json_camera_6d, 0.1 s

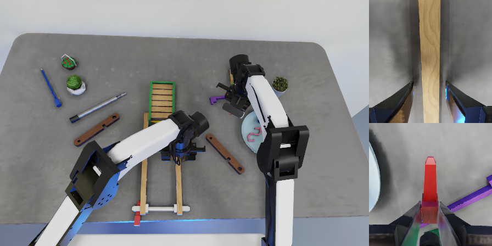R 196 -77 964, 8 26 96, -86 -47 20, 16. L -23 121 875, -8 48 88, 100 0 9, 36. Camera 842, 8 -48 -88
{"right": {"position": [0.196, -0.077, 0.964], "rotation": [-0.505, 0.843, -0.184, -0.859, -0.471, 0.200], "gripper": 0.016}, "left": {"position": [-0.023, 0.121, 0.875], "rotation": [-0.042, -0.879, 0.476, 0.996, 0.000, 0.087], "gripper": 0.036}}

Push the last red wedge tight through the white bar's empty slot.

{"right": {"position": [0.203, -0.083, 0.961], "rotation": [-0.513, 0.845, -0.150, -0.850, -0.476, 0.224], "gripper": 0.000}, "left": {"position": [-0.023, 0.121, 0.875], "rotation": [-0.042, -0.879, 0.475, 0.996, -0.001, 0.087], "gripper": 0.036}}
